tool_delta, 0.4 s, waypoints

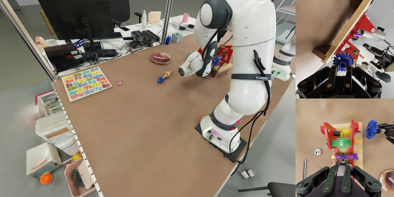R 644 450 1082, 6 100 -4, -86 3 -51, 25. L 576 529 881, 86 2 51, -30 -79 53, 31. Camera 669, 5 76 65, 100 -7 0

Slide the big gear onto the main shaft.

R500500500500500499499 L502512524498499502469
